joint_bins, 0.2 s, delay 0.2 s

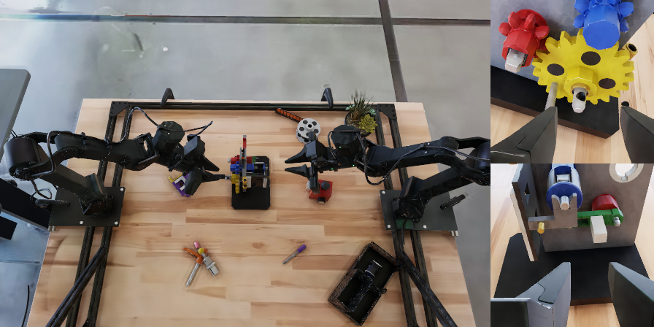R joints -26 79 22 31 -22 -8, 100 -106 118, 3 91 -41, 100 -5 -4, 21. L joints 27 81 27 19 29 -9, 82 108 103, -11 -86 -51, -91 -12 39, 35. Camera -300 14 1030, 41 1 -91, 1 -100 0

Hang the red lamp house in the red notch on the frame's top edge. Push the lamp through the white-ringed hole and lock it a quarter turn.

130 112 127 106 134 128 67 130 122 132 110 131 123 112
